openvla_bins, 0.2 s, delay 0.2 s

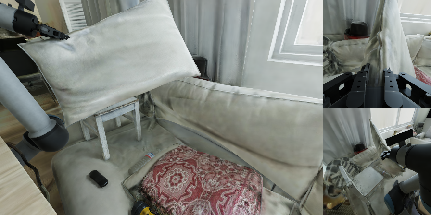R -347 -258 598, 87 20 45, 39 27 -88, 20. Camera 592, -7 -89 -46

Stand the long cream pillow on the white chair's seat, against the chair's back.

86 140 157 126 93 112 1
